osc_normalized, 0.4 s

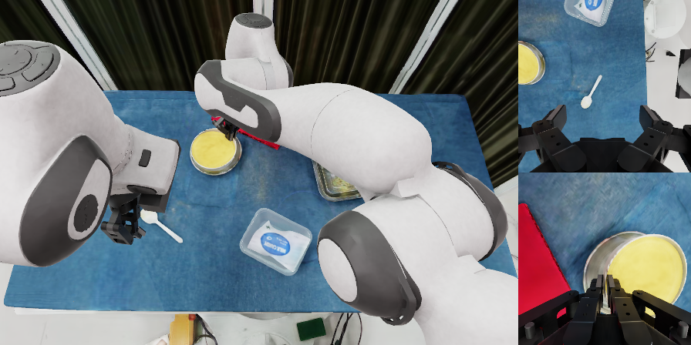R 616 154 66, -20 18 -96, -71 65 27, 5. L 330 237 313, -2 -1 -100, -100 4 2, 85. Camera 181 35 842, 39 4 -92, 10 -100 0

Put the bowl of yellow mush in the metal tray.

[0.003, -0.004, 0.204, 0.000, 0.000, 0.000, 1.00, 0.000, 0.000, 0.000, 0.000, 0.000, 0.000, -1.00]
